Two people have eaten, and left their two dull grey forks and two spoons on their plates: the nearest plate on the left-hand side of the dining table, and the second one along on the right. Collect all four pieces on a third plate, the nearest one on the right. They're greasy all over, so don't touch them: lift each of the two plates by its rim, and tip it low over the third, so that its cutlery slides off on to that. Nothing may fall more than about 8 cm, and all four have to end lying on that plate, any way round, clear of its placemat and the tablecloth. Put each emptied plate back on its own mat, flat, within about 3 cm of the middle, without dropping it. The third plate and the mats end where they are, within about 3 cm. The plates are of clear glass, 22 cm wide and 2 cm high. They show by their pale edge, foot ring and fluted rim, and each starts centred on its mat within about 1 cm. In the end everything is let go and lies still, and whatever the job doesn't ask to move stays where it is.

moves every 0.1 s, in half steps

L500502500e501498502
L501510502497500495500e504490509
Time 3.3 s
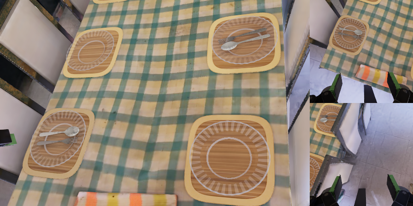C553 R591615357490586549599502516087e603577206 L372618319491587548598499520087e417576175

L502522507494500490500e506478522
L503538511491500481500e508464538
L502552515489500474500e511448557
L499566518486500469500e513436574
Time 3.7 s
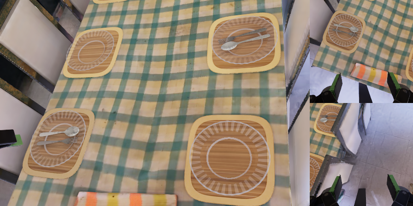C553 R591615357490586549599502516087e603577206 L373622320496589546597493521087e417574177

L497574524485500463500e512426593
L496580528487498457500e505420609
L493582533488496453500e499416624
L487582540491492450500e487416637
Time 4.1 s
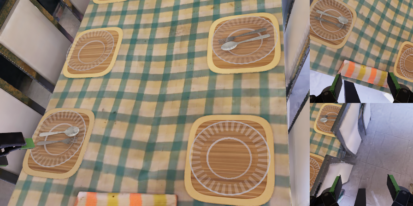C553 R591615357490586549599502516087e603577206 L374636323518589541592471524087e419563191

L481582547494488446500e475418651
L475584551499484446500e462424660
L467588553503480445500e448432666
L456590554507476446500e432444668
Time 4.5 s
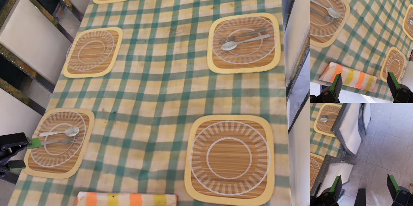C553 R591615357490586549599502516087e603577206 L371649328538581545578446532087e415553210

L443592555511470447500e417456666
L433592554514466450500e404470660
L422594549517462455500e394484651
L413598542518458459500e386498641
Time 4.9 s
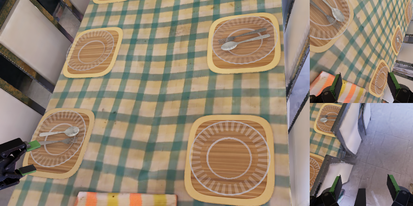C553 R591615357490586549599502516087e603577206 L362663333546567559554427541087e403549230

L407600536518454464500e381510629
L401602527517452469500e379522614
L400602518516450473500e379532599
L402602508514452479500e383538584
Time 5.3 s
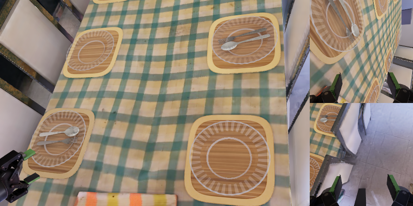C553 R591615357490586549599502516087e603577206 L349679335538555575530417546087e387551246

L407596499513454483500e389542569
L415590493512458487500e400544555
L425580492509462490500e411542544
L438568493508468494500e426538533
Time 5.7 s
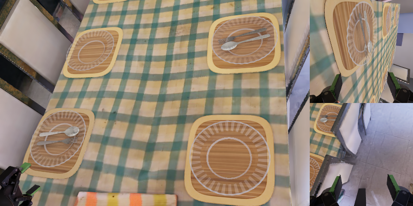C553 R591615357490586549599502516087e603577206 L337692332524550583513413548087e374556254

L452552495507474498500e444532524
L466534501506484500500e461522514
L478516504504490501500e477514508
L485502508504496501500
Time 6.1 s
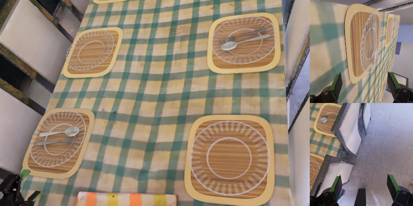C553 R591615357490586549599502516087e603577206 L333699330518549585508413548087e368559256

L490496512
L493496510
L493496509
L493496509
L493496509
L493498509
L494498507
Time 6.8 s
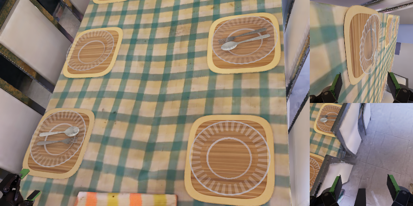C553 R591615357490586549599502516087e603577206 L332698331517549586508413548087e368560256

L496498507
L496498505
L496498505
L496498505
L496500505
L496500505
L496500505
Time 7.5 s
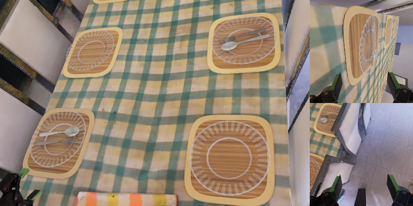C553 R591615357490586549599502516087e603577206 L332698331517548586508412548087e368560256

L497500503
L497500503
L497500503
L497500503
L497500503
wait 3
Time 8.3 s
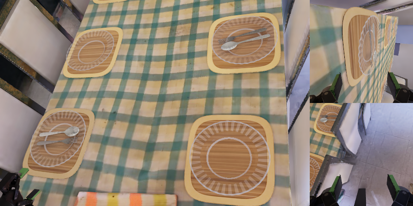C553 R591615357490586549599502516087e603577206 L331698332516548586508412547087e367560256

hold
hold
hold
hold
L502502507500500500460
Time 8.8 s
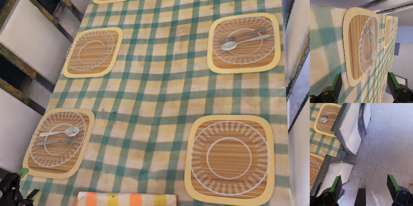C553 R591615357490586549599502516087e603577206 L331698332516547586508412547087e367560257

L503506513500500500460
L506514524500500500460
L507522533500500500472
L508528538498500499487
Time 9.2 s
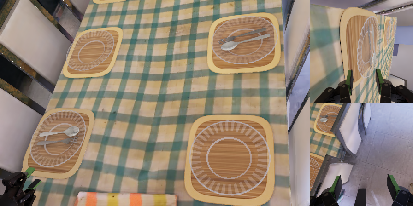C553 R591615357490586549599502516087e603577206 L332699335516546587508411546045e366561258

L508532538
L508528531
L506526524
L505524520
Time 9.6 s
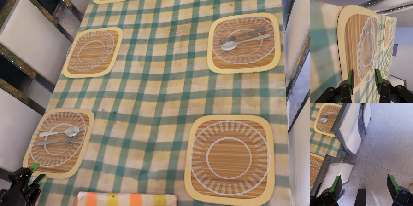C553 R591615357490586549599502516087e603577206 L333702340516545588507411545044e363564261

L503520518
L504520516
L506518516
L506520516
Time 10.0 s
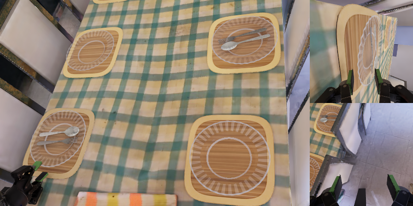C553 R591615357490586549599502516087e603577206 L333704342516545588507411545044e362565263

L504518514
L504514509
L503510505
L502508501
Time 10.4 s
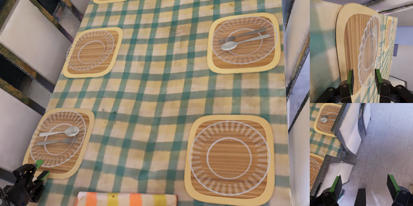C553 R591615357490586549599502516087e603577206 L333705344516545588507411545044e362566264

L502506499
L502506499
L502506499
L502506499
L502506499
L504504501
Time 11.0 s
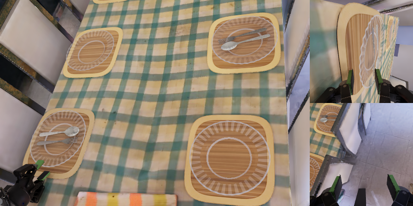C553 R591615357490586549599502516087e603577206 L333706343516547587507412546044e362566264

hold
hold
hold
L497498497
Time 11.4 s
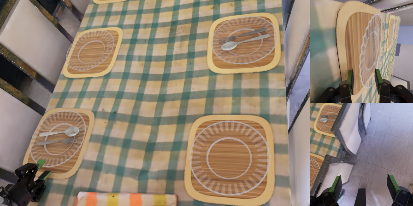C553 R591615357490586549599502516087e603577206 L334706344516547587508412547044e362566265

L497498497
L498500508
L501502517
L503502518
L505504520
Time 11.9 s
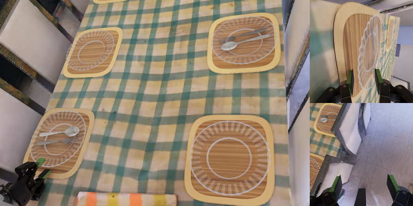C553 R591615357490586549599502516087e603577206 L334706345516547587508412547044e363566265

L505506520
L505508520
L505508520
L506510522
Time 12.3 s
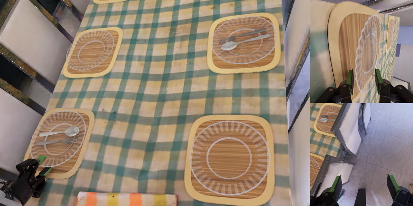C553 R591615357490586549599502516087e603577206 L334706348516547587509412547044e363566267

L505508520
L505508520
L505508518
L504506514
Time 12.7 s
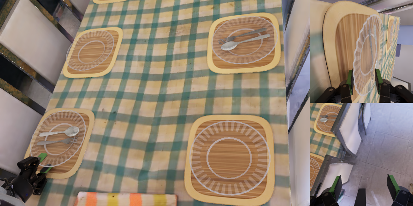C553 R591615357490586549599502516087e603577206 L334706350516547587509412547044e363567267

L506506510
L504506507
L504506507
L504506507
L504506507
L504506507
L503504505
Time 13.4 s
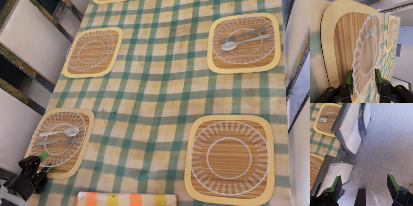C553 R591615357490586549599502516087e603577206 L335706351516548586509412547044e363567268

L501502502
hold
hold
L496498499
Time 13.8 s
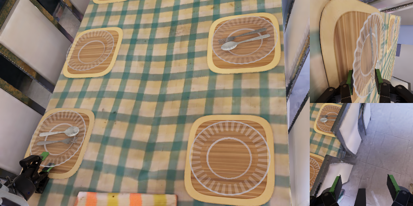C553 R591615357490586549599502516087e603577206 L335707351516548586508412547044e363568268

hold
hold
hold
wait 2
L499498498500500500460
